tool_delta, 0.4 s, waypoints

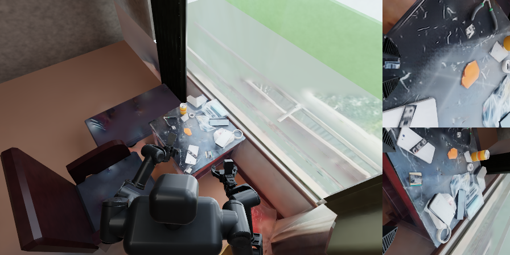R 216 1126 464, -6 60 80, 99 -3 10, 94. L -79 1285 642, 20 82 53, 94 -1 -33, 26. Camera 1354, 2 84 54, 100 -3 0

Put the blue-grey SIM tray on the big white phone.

L484497537501497502499
